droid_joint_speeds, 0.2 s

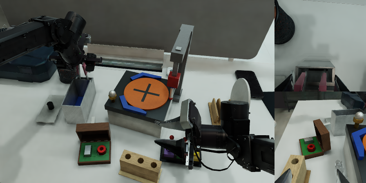R joints 14 95 46 13 -71 -36, 306 -67 136, 3 98 -20, 100 -3 1, 49. L joints -9 121 113 -52 -8 -13, 528 248 127, 47 7 -88, 12 -99 -2, 49. Camera -26 -71 606, 70 15 -70, 20 -98 0

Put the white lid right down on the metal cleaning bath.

[0.00, 0.00, 0.00, 0.00, 0.00, 0.00, 0.43, -0.02, -0.12, 0.00, -0.13, -0.01, -0.02, 0.43]
